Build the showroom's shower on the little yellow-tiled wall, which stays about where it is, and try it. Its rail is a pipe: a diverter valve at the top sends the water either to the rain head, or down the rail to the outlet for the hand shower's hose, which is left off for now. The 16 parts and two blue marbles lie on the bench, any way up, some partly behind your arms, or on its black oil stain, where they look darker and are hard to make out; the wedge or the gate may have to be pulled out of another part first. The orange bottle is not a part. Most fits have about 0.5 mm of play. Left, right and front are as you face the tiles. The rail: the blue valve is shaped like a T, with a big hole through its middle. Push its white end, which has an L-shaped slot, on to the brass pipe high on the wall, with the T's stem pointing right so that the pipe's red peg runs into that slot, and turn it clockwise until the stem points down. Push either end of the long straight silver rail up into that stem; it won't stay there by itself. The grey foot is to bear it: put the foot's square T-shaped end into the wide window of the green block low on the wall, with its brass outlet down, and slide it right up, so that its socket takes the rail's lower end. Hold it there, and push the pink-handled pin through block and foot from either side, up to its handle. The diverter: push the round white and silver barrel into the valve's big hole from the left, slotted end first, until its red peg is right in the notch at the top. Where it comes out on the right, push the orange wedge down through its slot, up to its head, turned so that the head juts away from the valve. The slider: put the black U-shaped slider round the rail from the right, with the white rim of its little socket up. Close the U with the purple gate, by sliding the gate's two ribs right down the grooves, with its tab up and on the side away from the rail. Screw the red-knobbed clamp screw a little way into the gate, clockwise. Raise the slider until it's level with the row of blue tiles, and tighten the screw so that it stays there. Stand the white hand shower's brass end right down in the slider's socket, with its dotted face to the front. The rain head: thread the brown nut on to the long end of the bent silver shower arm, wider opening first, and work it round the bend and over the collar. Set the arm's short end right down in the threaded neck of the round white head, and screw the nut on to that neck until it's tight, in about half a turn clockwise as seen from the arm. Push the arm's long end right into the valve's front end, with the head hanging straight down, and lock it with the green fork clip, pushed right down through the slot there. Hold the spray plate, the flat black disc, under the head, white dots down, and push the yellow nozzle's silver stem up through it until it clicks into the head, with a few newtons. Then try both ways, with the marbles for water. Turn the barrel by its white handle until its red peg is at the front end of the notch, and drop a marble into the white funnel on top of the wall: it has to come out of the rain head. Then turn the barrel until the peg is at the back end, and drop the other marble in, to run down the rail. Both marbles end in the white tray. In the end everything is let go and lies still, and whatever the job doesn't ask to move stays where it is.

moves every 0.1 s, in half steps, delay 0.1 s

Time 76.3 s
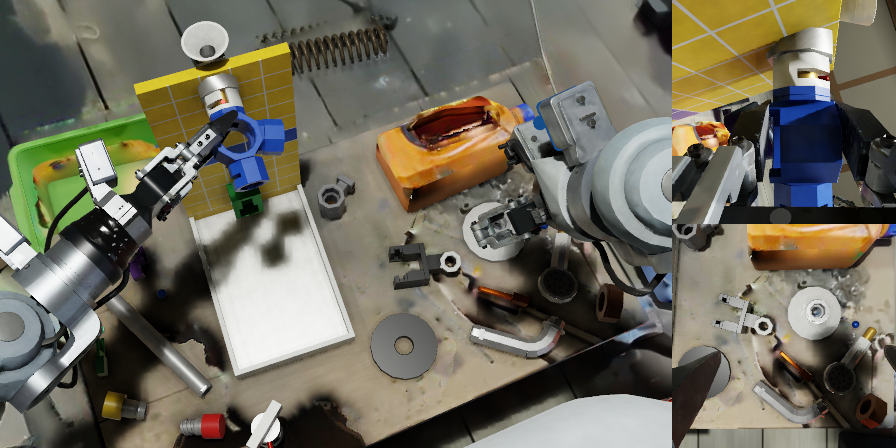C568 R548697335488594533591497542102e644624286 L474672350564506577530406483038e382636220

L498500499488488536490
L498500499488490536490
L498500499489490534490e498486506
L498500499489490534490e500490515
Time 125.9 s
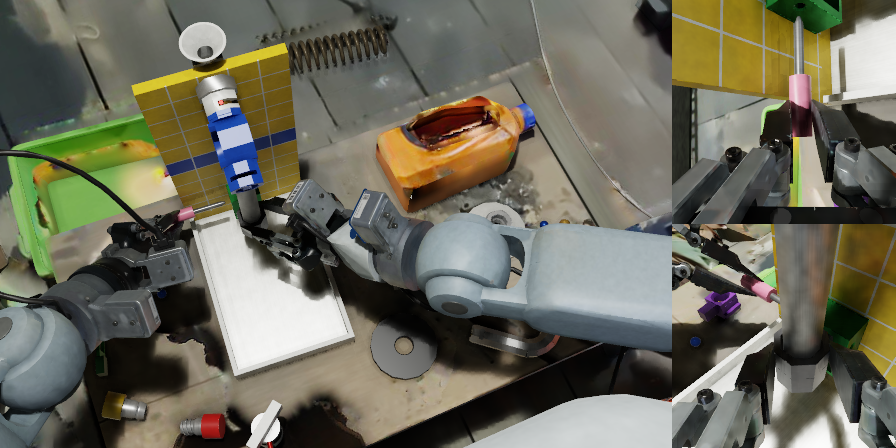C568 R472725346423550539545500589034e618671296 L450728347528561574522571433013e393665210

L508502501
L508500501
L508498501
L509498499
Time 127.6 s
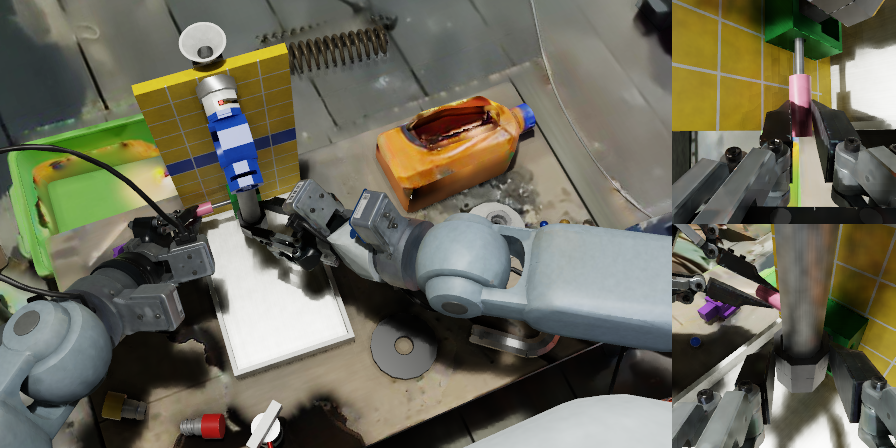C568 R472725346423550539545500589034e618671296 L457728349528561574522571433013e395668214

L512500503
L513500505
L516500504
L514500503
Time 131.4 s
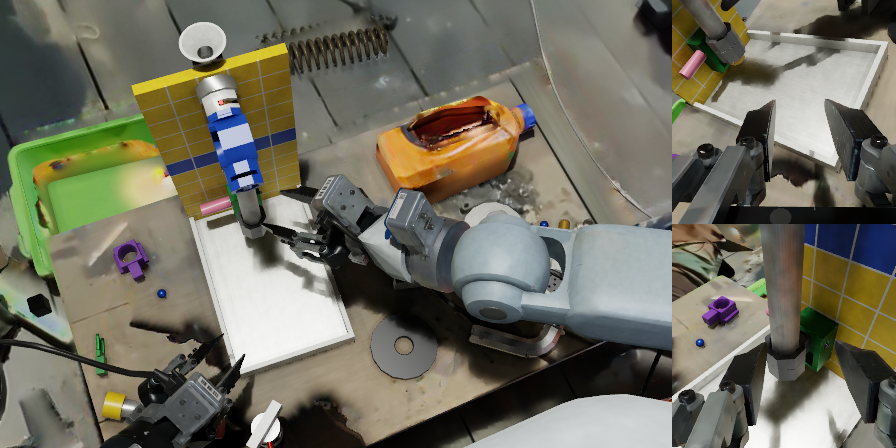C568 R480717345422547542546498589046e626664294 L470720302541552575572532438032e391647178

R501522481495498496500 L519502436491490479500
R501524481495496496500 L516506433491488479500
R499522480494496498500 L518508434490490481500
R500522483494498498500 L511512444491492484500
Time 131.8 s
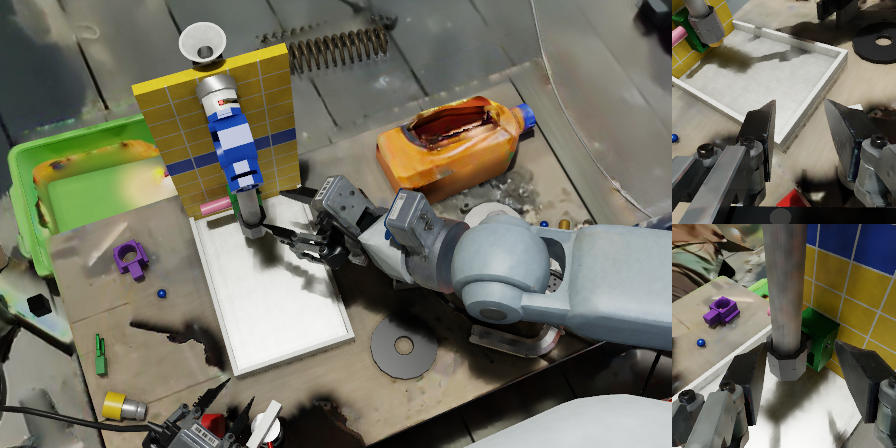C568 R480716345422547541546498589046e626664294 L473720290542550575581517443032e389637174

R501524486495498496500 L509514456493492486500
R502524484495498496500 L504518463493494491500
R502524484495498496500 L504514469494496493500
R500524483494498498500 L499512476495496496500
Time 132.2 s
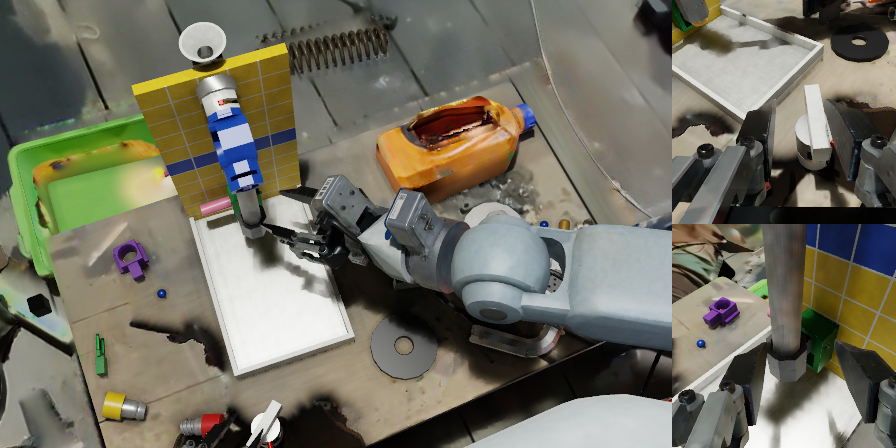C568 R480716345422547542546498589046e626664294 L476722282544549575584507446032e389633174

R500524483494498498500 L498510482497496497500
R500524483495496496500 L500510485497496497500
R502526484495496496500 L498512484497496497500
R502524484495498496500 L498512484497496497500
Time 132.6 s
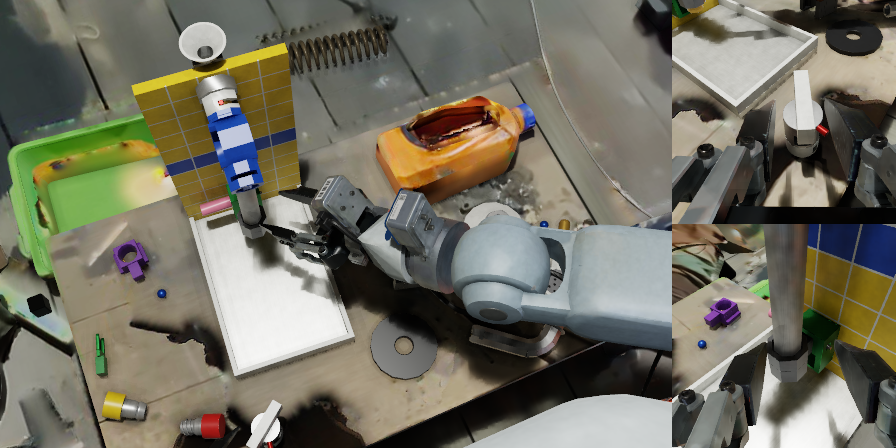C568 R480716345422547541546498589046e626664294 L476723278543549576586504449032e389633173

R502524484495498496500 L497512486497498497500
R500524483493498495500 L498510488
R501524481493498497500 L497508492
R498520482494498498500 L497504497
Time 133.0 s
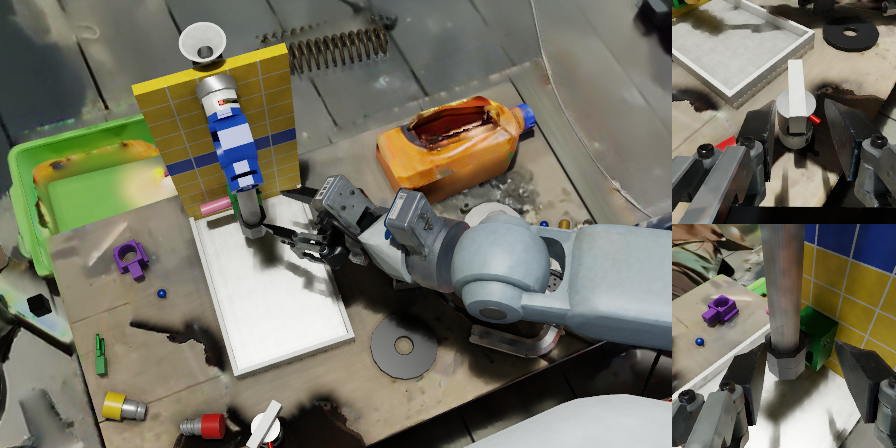C568 R480717345422547541546498589046e626664294 L476725276543549576586502449032e389632173

R500520483494496498500
R501522481494496498500
R502522484
R503524486495498496500
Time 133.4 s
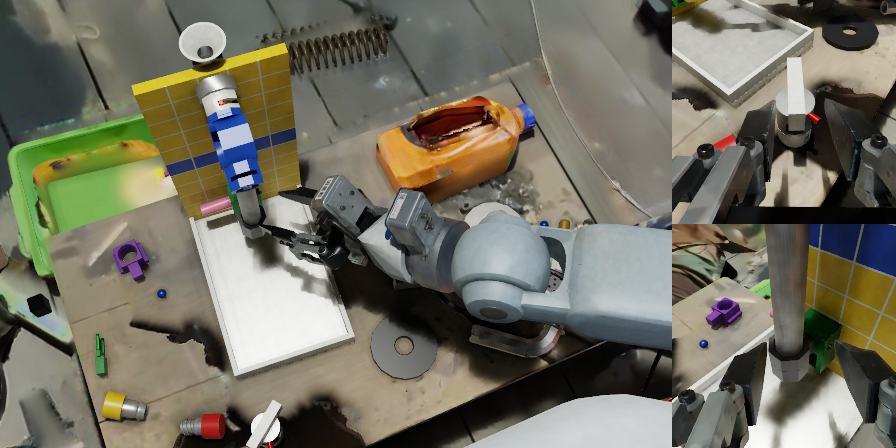C568 R480716344422547541546499589046e626664294 L476725276543549575586502449032e389632173

R503524486495498496500
R503524486495498496500
R503524486495498496500
R503524486495498496500
R501518486
R500512489
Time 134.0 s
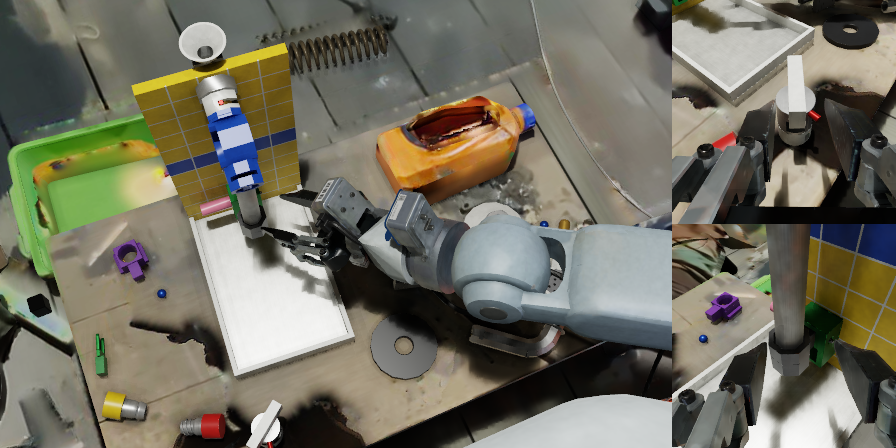C568 R480718344422548540545499589046e626664294 L476725276543550575586502449032e389632173

R499508493
R498506495
R500506496
R500506496
R500506496
R500506496
R500504496
R500504496
R500502496
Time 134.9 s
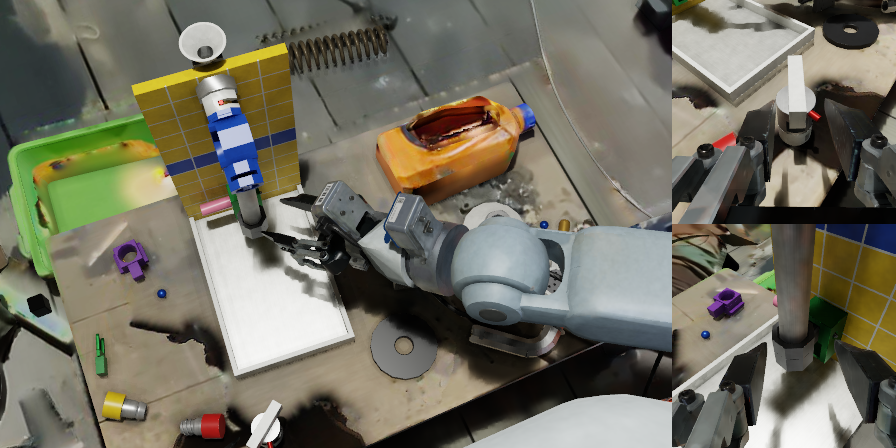C568 R480719343422549539545500589046e626664294 L476725276543550575586502449032e389633173

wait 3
L506508513498498499500
L514516525
L518514531
L514514529
L512512524
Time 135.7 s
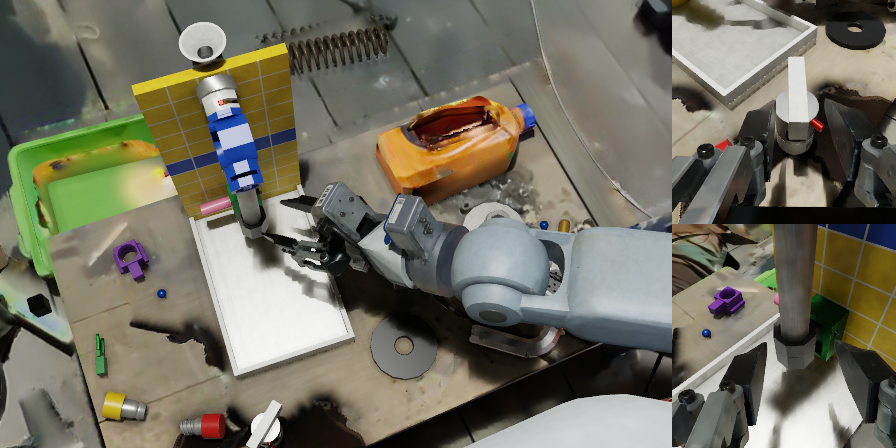C568 R480719343422549539545500589046e626664293 L478728280543550575587501450032e391640172

L509508521
L507506514
L506504511
L504502506501500498468
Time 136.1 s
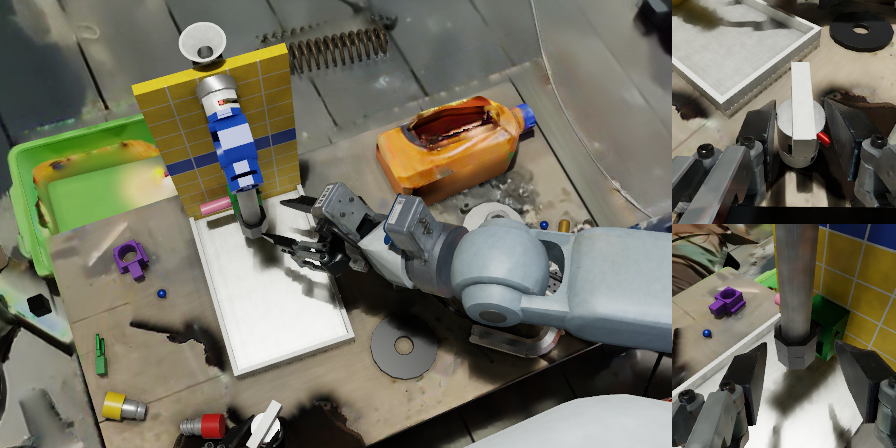C568 R480719343422549539545500589046e626664293 L479730283542550575587501451032e393645172

L503498503501500498468
L504498501500502500479
L504498501500502500489
L502498501500500500489
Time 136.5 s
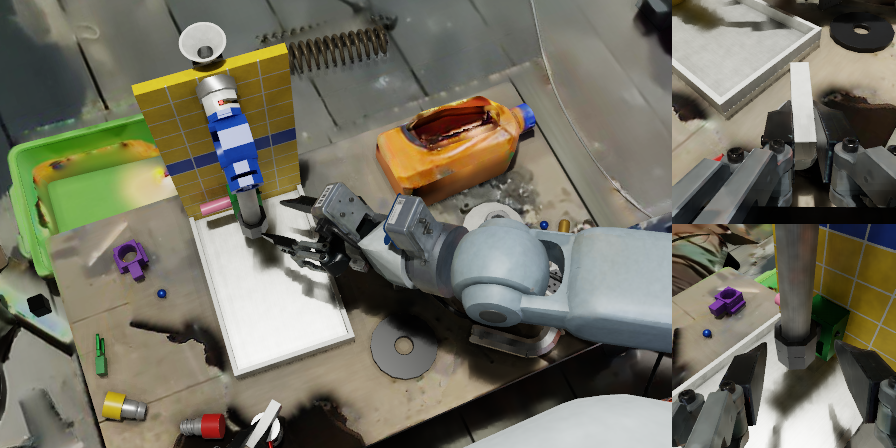C568 R480719343422549539545500589046e626664293 L480730284543550575587501450012e393646172

L502498501500500500489
L502482501
L504464500
L506454502
L508458501
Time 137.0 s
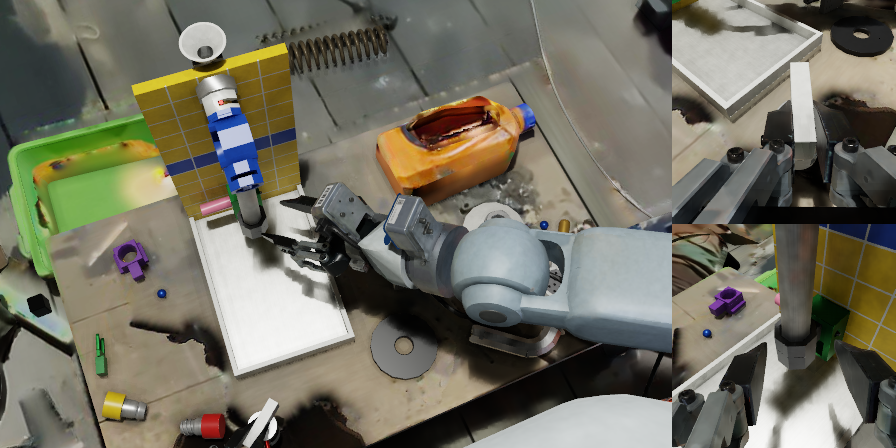C568 R480719343422549539545500589046e626664293 L479727284542551575587501451012e392643172

L506470500
L506478500
L504488501
L504492501
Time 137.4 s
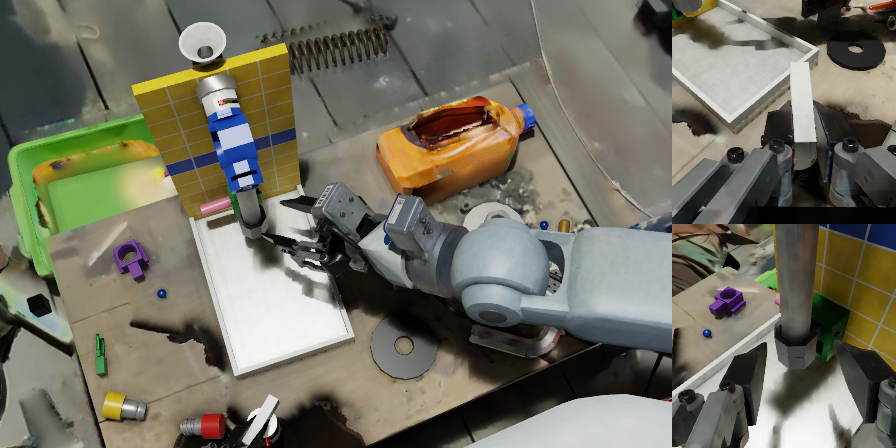C568 R480719343422549539545500589046e626664293 L479722284543550575587501450012e391639173

L504494500
L504494500
L504496501
L504496501
L504496501
L504496501
L504496501
L504496501
L504496501
L504498501
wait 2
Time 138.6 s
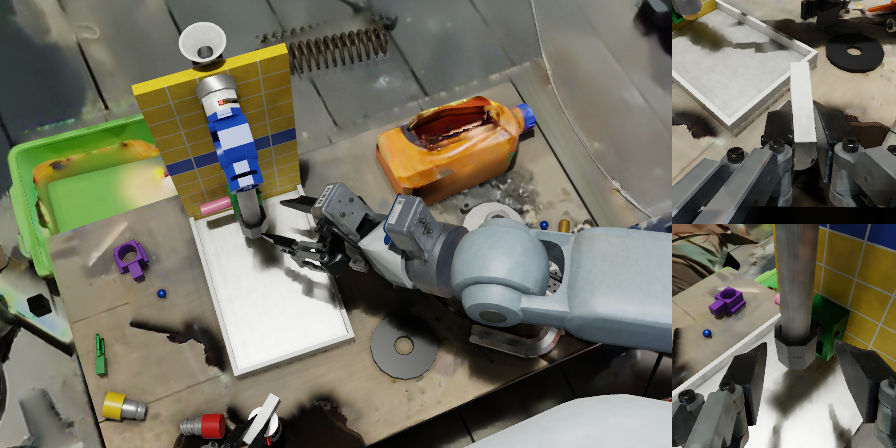C568 R480719343422549539545500589046e626664293 L480722284543550575587501450012e391639173

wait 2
L494488515496490488490
L486478529492482477490
L483470538493478474490
L484470539493478474490
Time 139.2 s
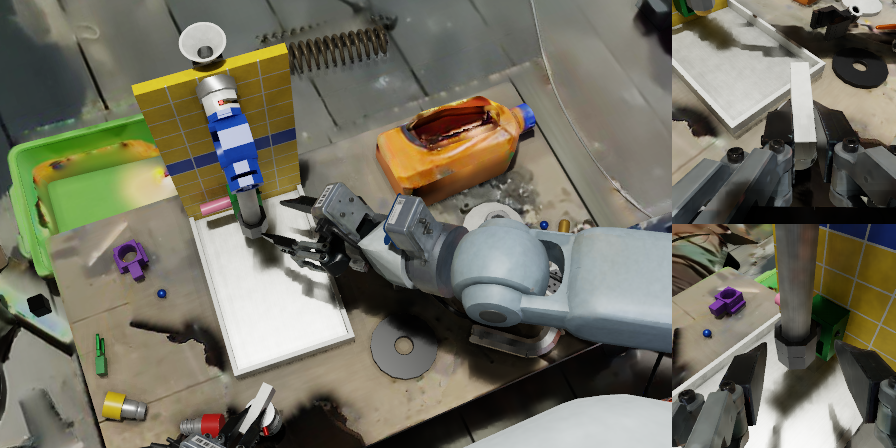C568 R480719343422549539545500589046e626664293 L478719287542549577590489458012e391640173

L485470537491478473490
L483468538491478473490
L480470539491478475490
L480470539491478475490
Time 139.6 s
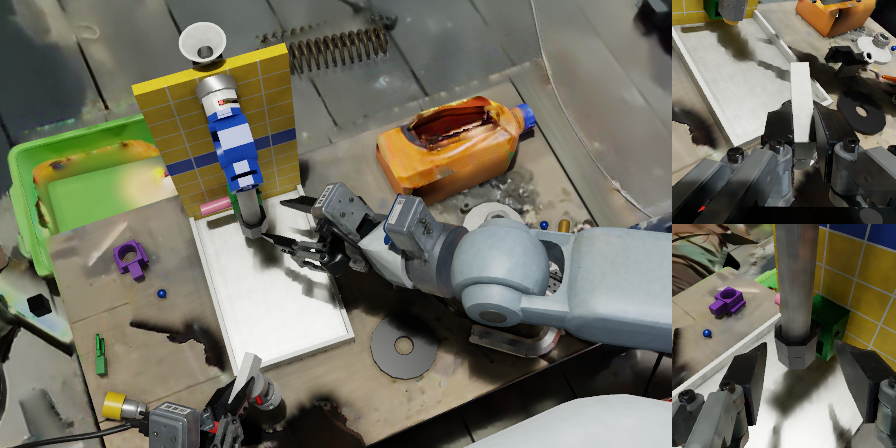C568 R480719343422549539545500589046e626664293 L475714294538547579591467475012e391641173

L483468538493478474490
L481470536493478474490
L480470535491478473490
L479468537491478473490
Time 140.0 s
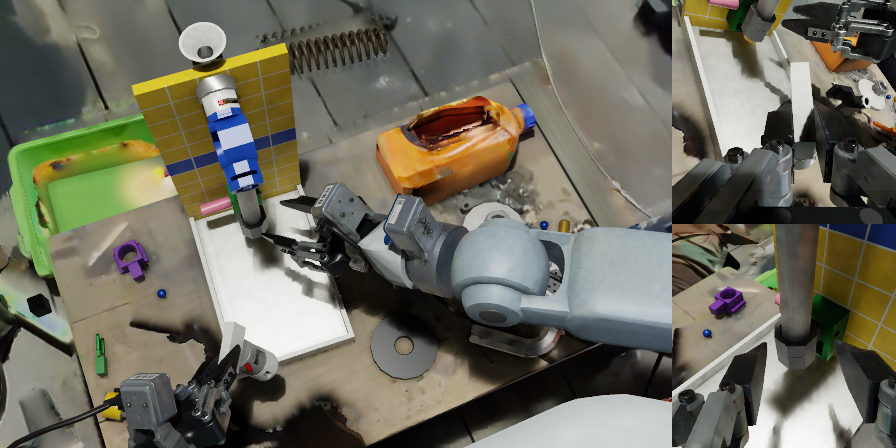C568 R480719343422549539545500589046e626664293 L471709301535546582585448493012e392644174

L479468537493478474490
L479468537493478474490
L477470536491478473490
L477468536491478473490
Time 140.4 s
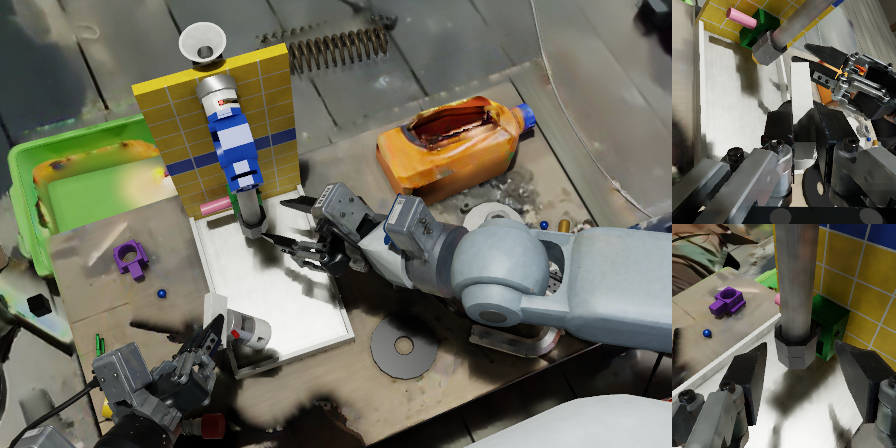C568 R480719343422549539545500589046e626664293 L468703308531545584572432510012e393648174

L477468536493480474490e513530501
L478466534493480474490e514534501
L474470533491478473490
L474470533491478473490
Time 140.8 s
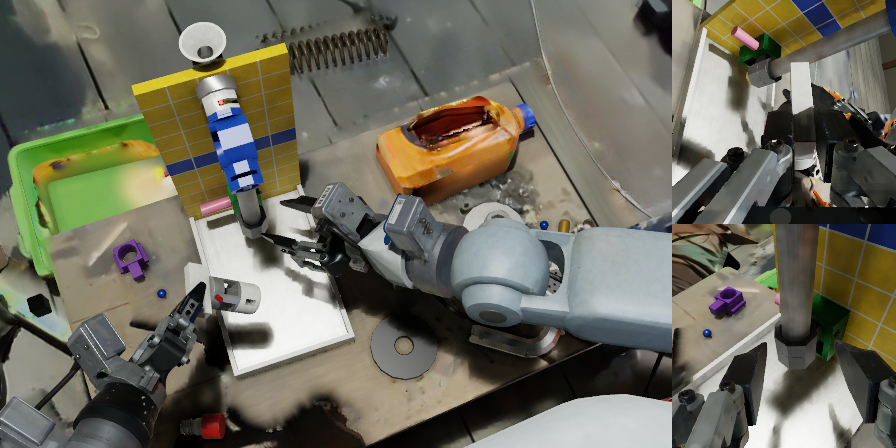C568 R480719343422549539545500589046e626664293 L463698315527545585554420526012e395653175

L474466533492480471490
L472466532492480471490
L468470532493480474490
L468472532491480473490
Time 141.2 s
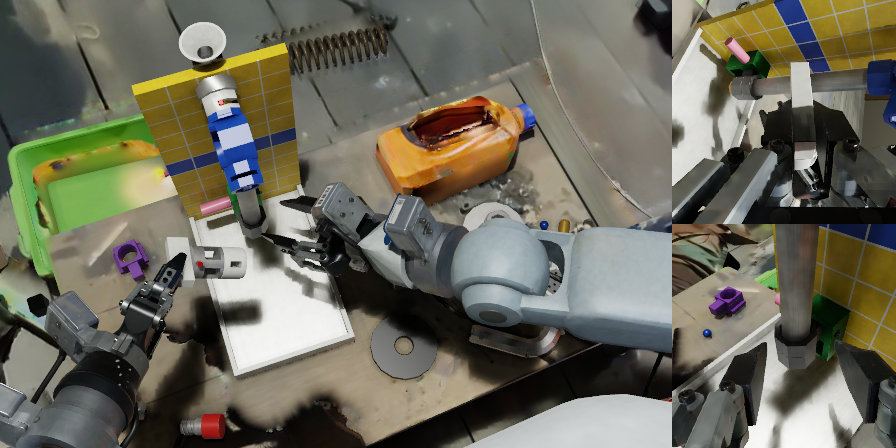C568 R480719343422549539545500589046e626664293 L459691320525546585531413538012e397659177

L468472532492480471490
L470468533494480472490
L472472532492480471490
L476470533493482469490
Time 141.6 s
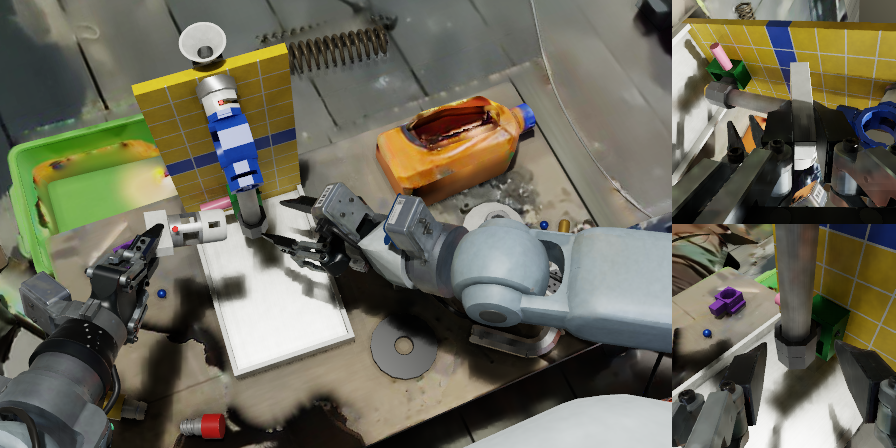C568 R480719343422549539545500589046e626664293 L455686326523546586506412546012e400666181

L482470534493482469490
L484472535493482469490e544568541
L496472533495486470490e554574543
L498474532497488471490
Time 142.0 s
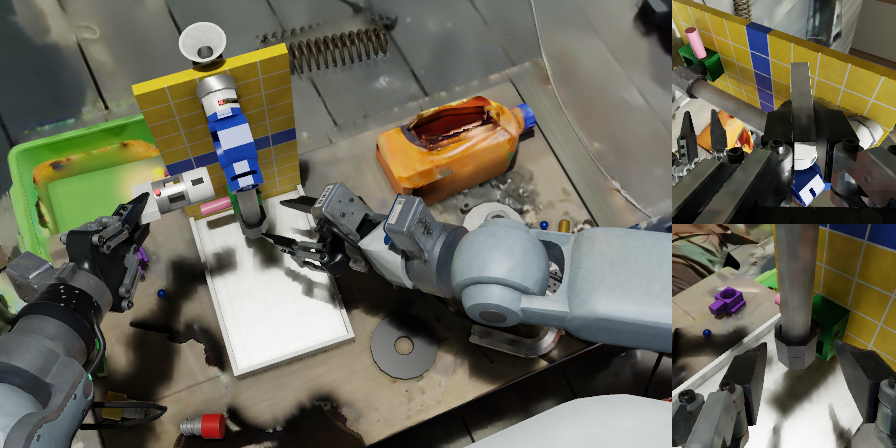C568 R480719343422549539545500589046e626664293 L453680332524546586481416551012e405677188

L499482523497490480490
L499490514496494488490e538540530
L501496507498498495490e534532518
L496498505
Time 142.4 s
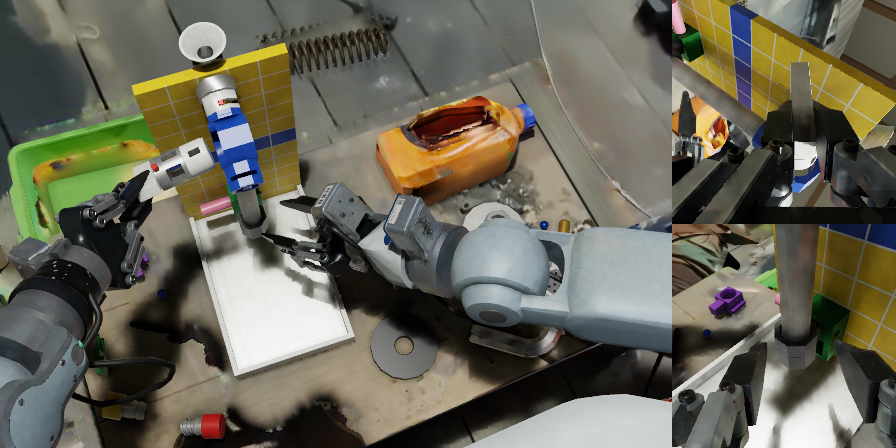C568 R480719343422549539545500589046e626664293 L453677336525545586467420551012e412685195

L496502500
L497504501
L498504499
L498504499
L498504499
L498504499
L498504499
L497504501
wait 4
L504498501
L506496500
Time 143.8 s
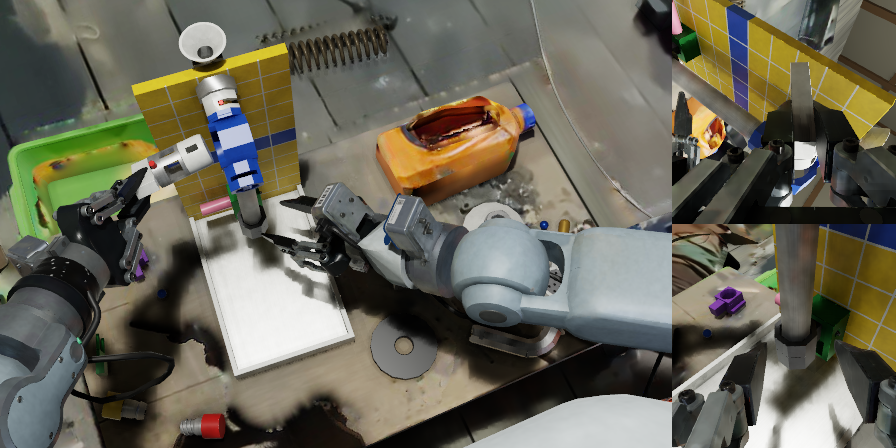C568 R480719343422549539545500589046e626664293 L453677337524545586467420551012e414687196

L508498501e528522505
L510498502e534526507
L511496500
L507496499
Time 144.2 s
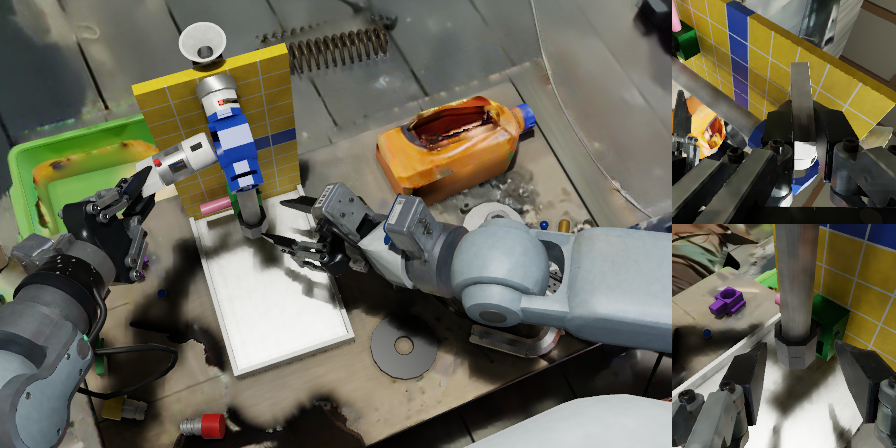C568 R480719343422549539545500589046e626664293 L454677337524545586467421551012e418690197

L507498499
L505500498e523514496
L506502496e526516495
L506500496
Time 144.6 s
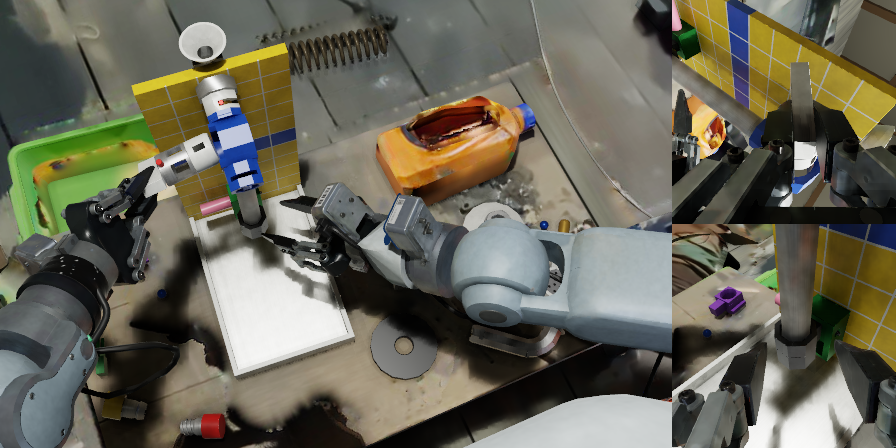C568 R480719343422549539545500589046e626664293 L455677337524545586467420551012e420691198

L503498499501504503490
L502496501500506506490
L499494502496506509490
L500492504496508509490
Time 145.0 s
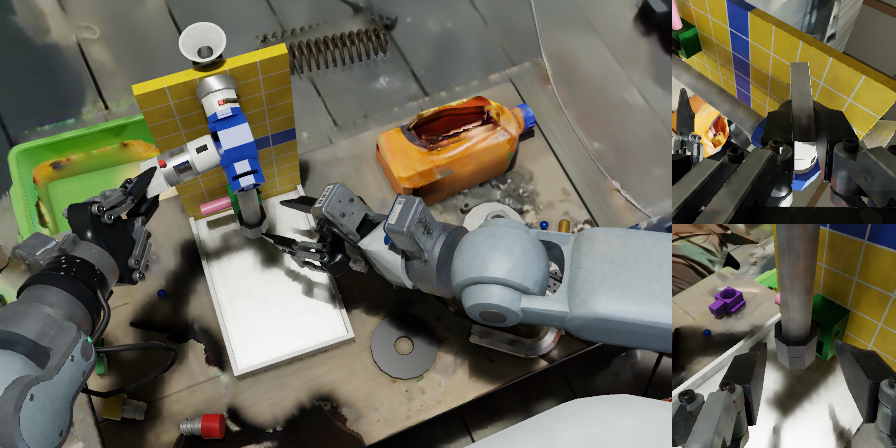C568 R480719343422549539545500589046e626664293 L455677337525546585470420552012e420692199

L501492507498508510490e492498527
L500494506498508510490e495498528
L504494506497506507490
L502494505498504506490
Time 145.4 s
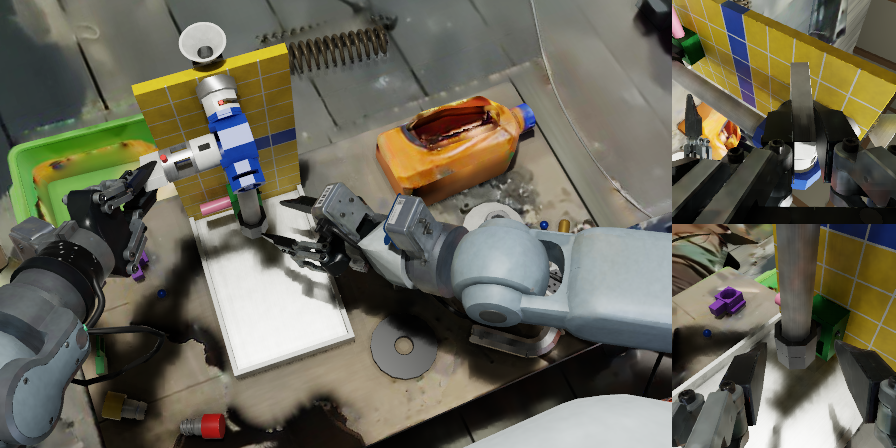C568 R480719343422549539545500589046e626664293 L455675338527549583479419555012e418691203

L503496503
L503500503
hold
hold
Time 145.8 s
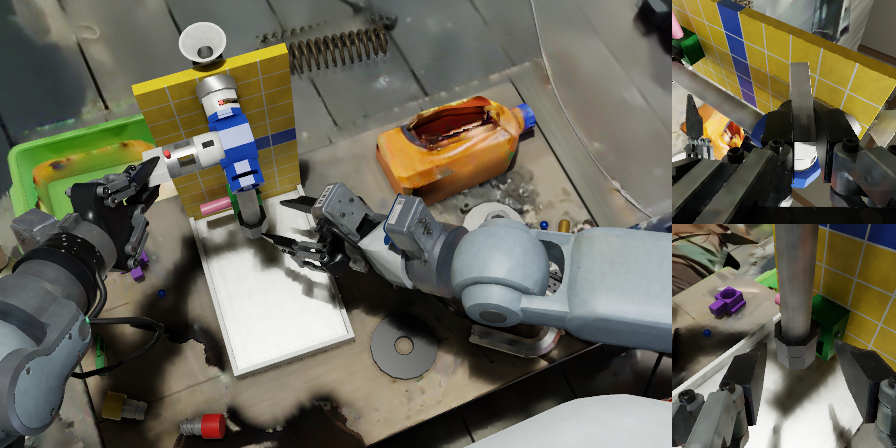C568 R480719343422549539545500589046e626664293 L456675339527550582481419555012e416690206

hold
hold
L510498502497498501490
L517498505
L525498508
